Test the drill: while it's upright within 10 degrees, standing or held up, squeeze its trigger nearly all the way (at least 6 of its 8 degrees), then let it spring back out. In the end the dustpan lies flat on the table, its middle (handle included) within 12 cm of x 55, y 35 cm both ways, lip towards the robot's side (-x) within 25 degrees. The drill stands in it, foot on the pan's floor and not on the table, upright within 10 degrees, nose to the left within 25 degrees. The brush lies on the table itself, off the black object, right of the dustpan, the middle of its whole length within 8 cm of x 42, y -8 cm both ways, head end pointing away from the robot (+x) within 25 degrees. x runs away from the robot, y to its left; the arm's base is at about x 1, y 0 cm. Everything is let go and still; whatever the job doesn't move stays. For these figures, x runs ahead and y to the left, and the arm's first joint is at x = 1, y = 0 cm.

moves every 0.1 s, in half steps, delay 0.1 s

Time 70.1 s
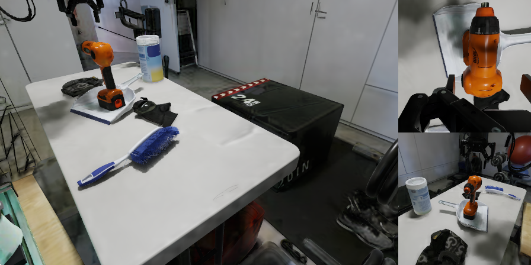C532 R402533477500600500563500577081e379470359

done
